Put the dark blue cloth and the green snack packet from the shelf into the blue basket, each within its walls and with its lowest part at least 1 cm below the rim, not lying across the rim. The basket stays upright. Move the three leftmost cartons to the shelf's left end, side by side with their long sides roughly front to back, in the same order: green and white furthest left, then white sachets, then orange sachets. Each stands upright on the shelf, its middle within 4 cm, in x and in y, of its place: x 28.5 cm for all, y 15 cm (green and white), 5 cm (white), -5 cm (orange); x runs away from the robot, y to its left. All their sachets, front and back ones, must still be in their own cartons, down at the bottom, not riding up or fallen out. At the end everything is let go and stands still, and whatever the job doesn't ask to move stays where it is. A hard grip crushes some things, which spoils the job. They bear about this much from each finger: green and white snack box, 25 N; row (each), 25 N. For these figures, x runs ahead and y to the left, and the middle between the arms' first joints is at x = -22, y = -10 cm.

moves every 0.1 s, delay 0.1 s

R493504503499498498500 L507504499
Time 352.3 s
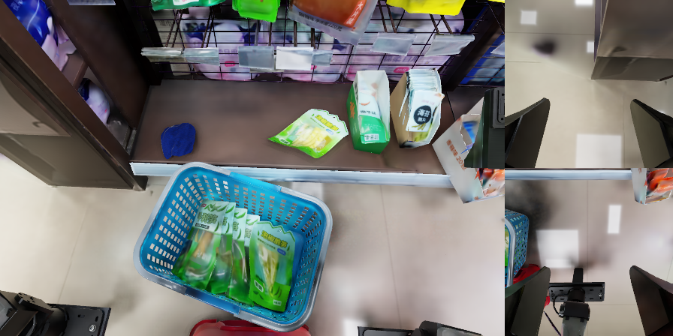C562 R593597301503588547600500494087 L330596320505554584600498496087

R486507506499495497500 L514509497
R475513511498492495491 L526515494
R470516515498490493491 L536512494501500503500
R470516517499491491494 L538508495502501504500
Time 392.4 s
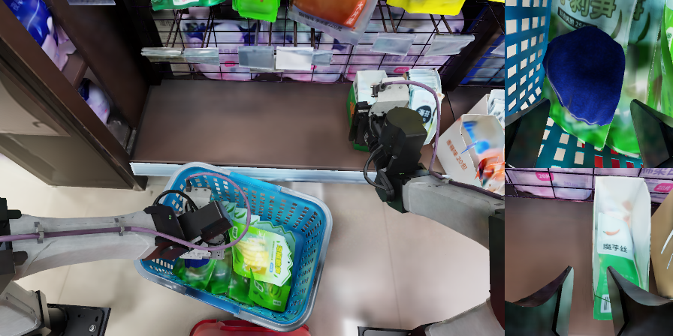C562 R565644359500526597600496500036 L466682289502594534600500494087

R504509518 L498467502
R503502516504500500500 L497464501
R502498516506500501500 L497459502
R501497517506499501500 L494458501499500503500
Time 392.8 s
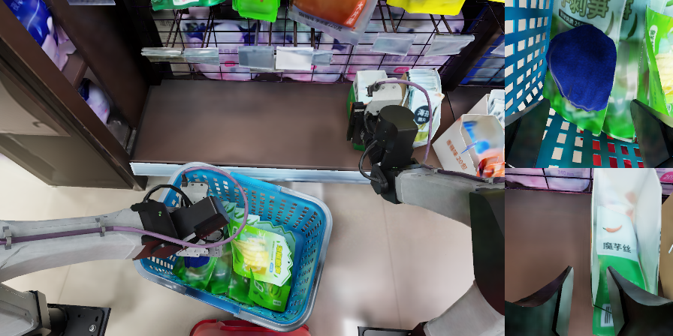C562 R566649362502529596600496500036 L467672290506593535600496494087

R502498517506499501500 L491455500498500504500
R502497514505499501500 L491467499498500504500
R502497513505499500500 L490468499498500505500
R501496513505499500500 L489471498498500505500
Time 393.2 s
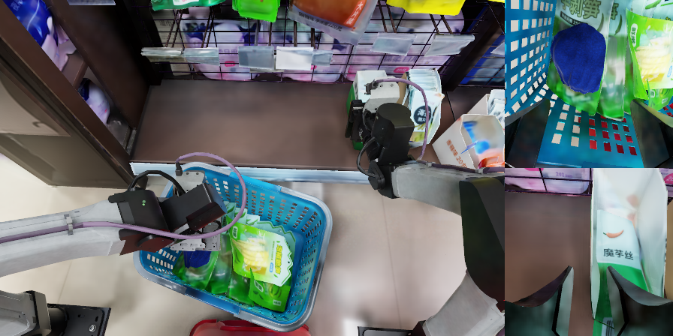C562 R566651365502528596600496499036 L467661289506593535600496494087

R501497513505499500500 L490468500498500505500
R502498512505499500500 L492468501499500503500
R502498511505499500500 L492472501499500503500
R502496509505499500500 L492483500498500504500
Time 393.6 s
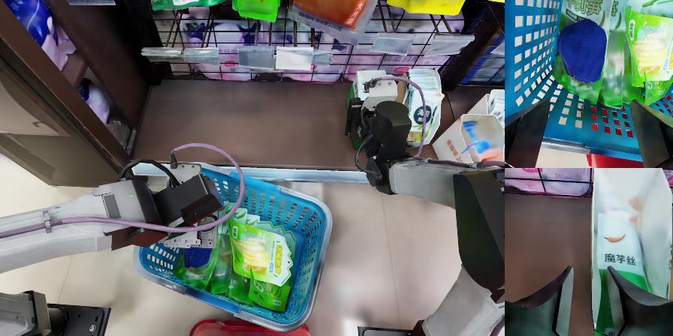C562 R567652368502528596600497499036 L466652289505593535600497494087

R501496508505499500500 L492486500498500504500
R501496507504499500500 L493486501499500503500
R501496507504499500500 L495485502
R502497507504499500500 L496484502
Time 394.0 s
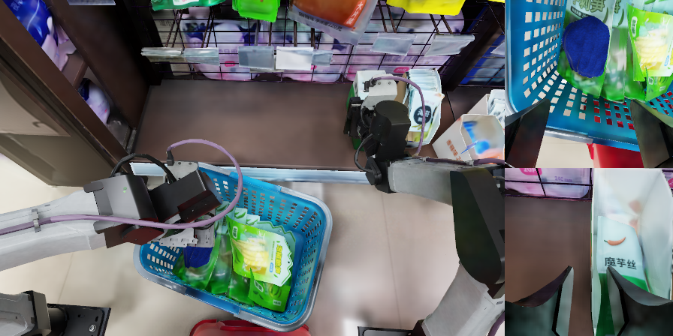C562 R567652369502527596600497499036 L465649289503594534600499494087

R502498507504499500500 L496484502
R502498507504499500500 L496484502
R501498507504499500500 L496485502
R501498506503499500500 L496488503
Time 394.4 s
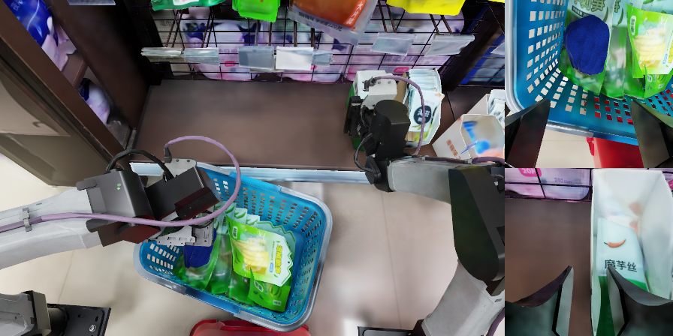C562 R567653370502526596600497499036 L465646289503594534600499494087

R501498505503499500500 L496491503
R501497504503499500500 L496493503
R502498504503499500500 L497493503
R501498504503499500500 L498493503
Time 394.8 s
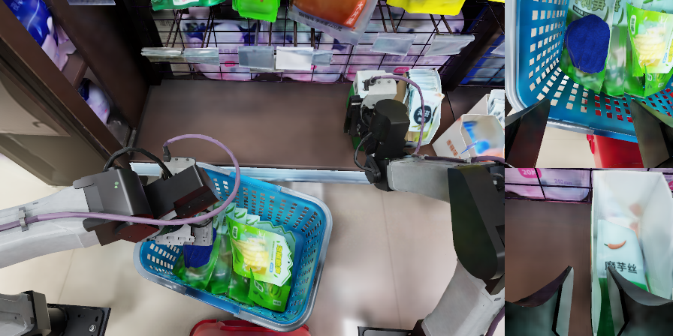C562 R567653370501526597600497499036 L465646288503594534600499494087

R501498503 L498494503
R501498502 L497497503
R500498502 L497500502
L498500501
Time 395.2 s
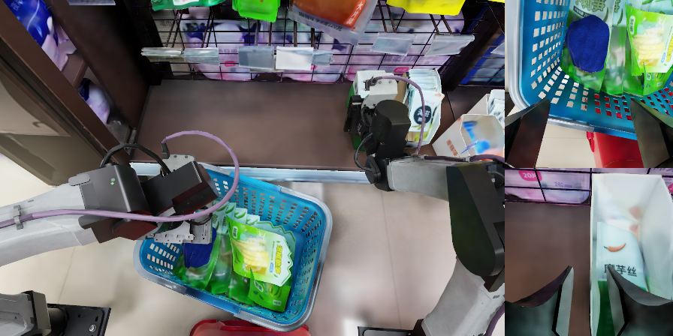C562 R567652371501524597600498500036 L464644289502594534600500494087

hold
hold
hold
R500499500500500499495
R500499500500500499495
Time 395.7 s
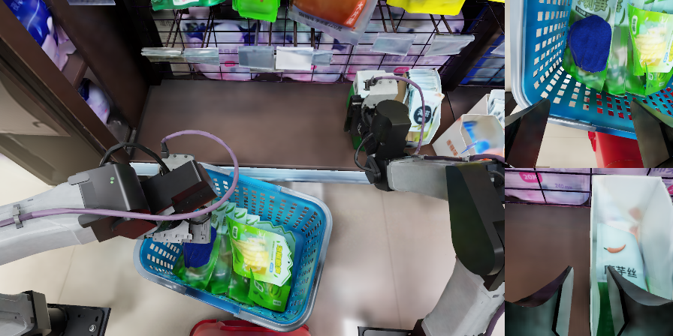C562 R567652371501524597600497500035 L464644289502594534600500493087

R500499500500500500490
R500499500500500500490
R500500500500500500490
R500500499500500500490
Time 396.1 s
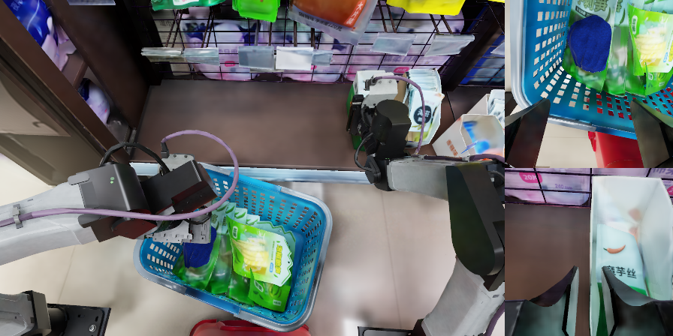C562 R567652371501524597600497500022 L464644289502594534600500493087

R500500499500500500490
R500500500500500500491
R500500499500500500493
R500500499500500500495
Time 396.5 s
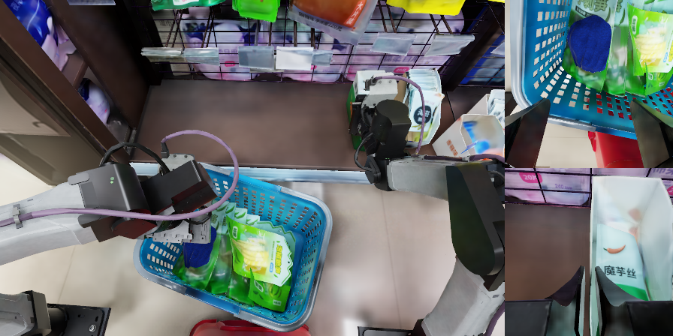C562 R567652371501524597600497500007 L464644289502594534600500493087

hold
hold
hold
hold
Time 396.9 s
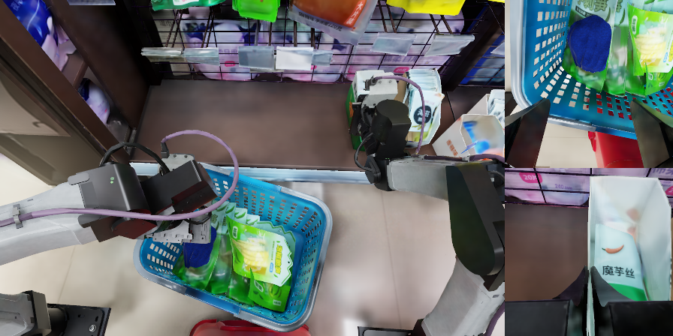C562 R567652371501523597600497500002 L464644289502594534600500493087

hold
R500500500500500500496
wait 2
R500501499500500500505
hold
R500500499
hold
R498496497
R496491494
R493485491
R492479488
R492477487
R491479488
R495488490
R498498490496502500500
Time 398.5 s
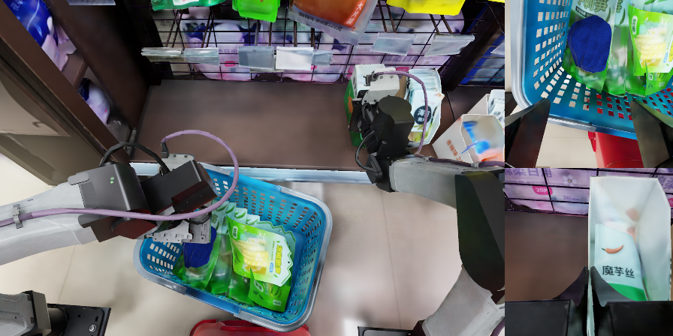C562 R564645370499520598600497502002 L464644289502594534600500493087

R500501491496503500500
R500499492497503500500
R500498492497503500500
R500497492498502500500
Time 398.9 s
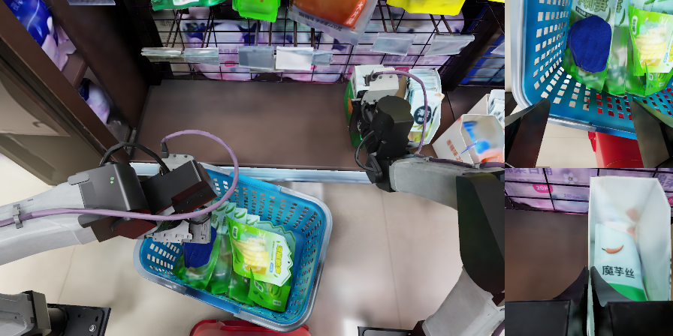C562 R565646369500522597600497501002 L464644289502594534600500493087

R500497493
R501497496
hold
hold
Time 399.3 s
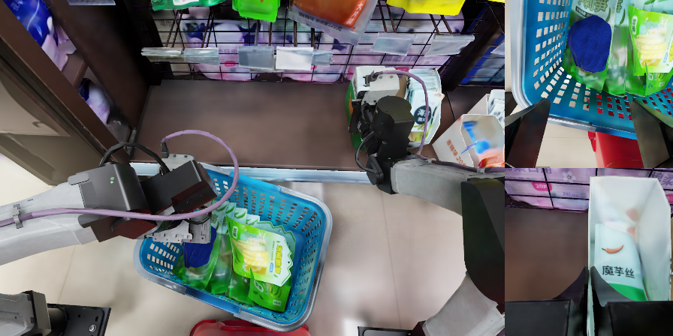C562 R565645368501523597600496500002 L464644289502594534600500493087

hold
hold
hold
hold
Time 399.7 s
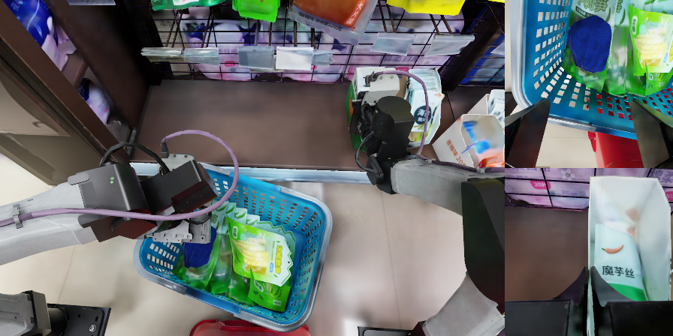C562 R565646368501524597600497500002 L464644289502594534600500493087

hold
R491500499 L498499505502500500500
R483500497 L495498509505500500500
R470500493 L491496517510500500490
R463501491500501500500 L487495523514500499490
R464500491 L483494525516501499494
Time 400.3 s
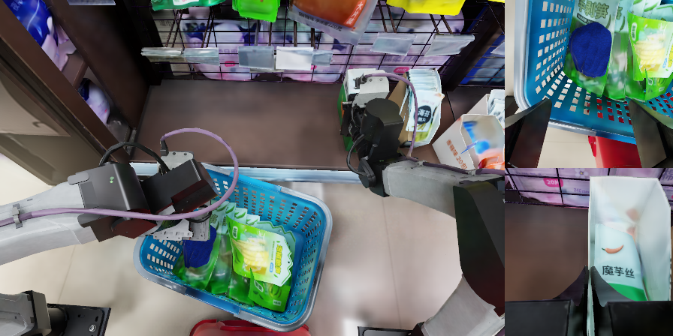C562 R555646366499524597600497502002 L463643292502592540600500494077

R465500492500504500500 L482492526517501499492
R467501494500505500500 L484491528518501499492
R466501496500505500500 L484492529519501499495
R477500500501505500500 L487495523515501500500
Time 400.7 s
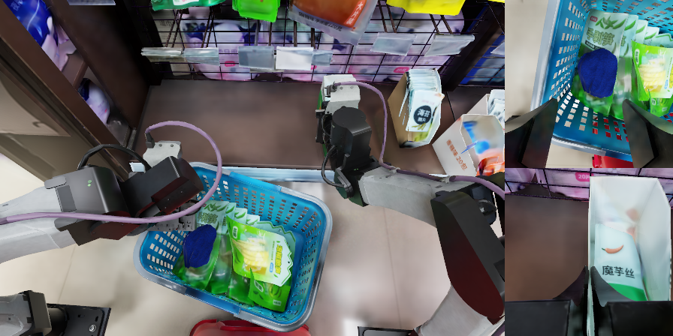C562 R541646361498524597600496503002 L459641299503584554600500494070

R475500506501505500500 L488494523515501499491
R472503510500506500500 L488492525516501499491
R463506511499505499500 L484492528518501499495
R470511509498503499500 L488491523515501499500
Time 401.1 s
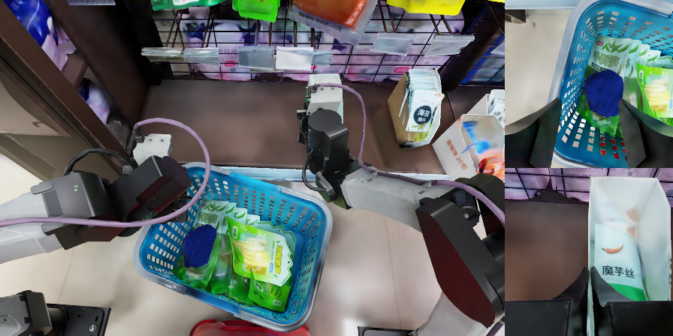C562 R530643361500521598600498501002 L455640305503577564600501494061

R472515508497504498500 L489490524516501499492
R472516509497505498500 L490490525517501498492
R464515511497505498500 L486491528519501499495
R470515507497503498500 L489490523516500498500
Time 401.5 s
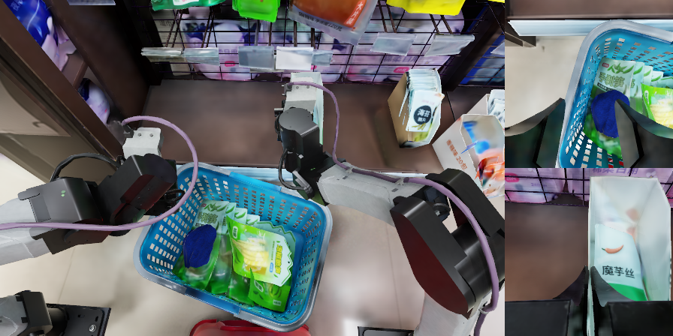C562 R519643362501521598600498499002 L451639311504567574600502493054

R469515506497503498500 L491487526518501498491
R471516507497504497500 L490487528519501497491
R469516509497504497500 L487487528520500498495
R476518505497503497500 L492487522516500497500
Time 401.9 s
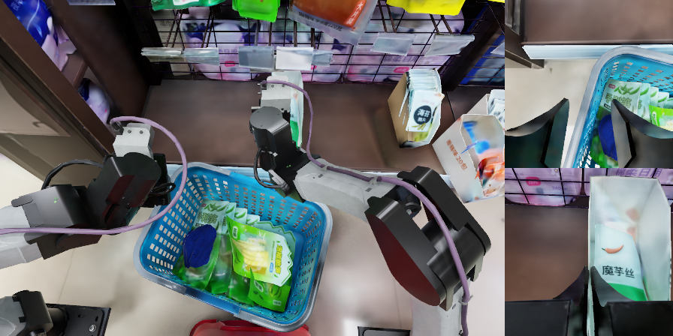C562 R508642363501520598600498499002 L447638318504557582600502494045

R482521504497503497500 L494484523517501497492
R487523506497503497500 L493484523517501497492
R486522508497503497500 L490486522517501497495
R486521506497502497500 L492485520516501497500
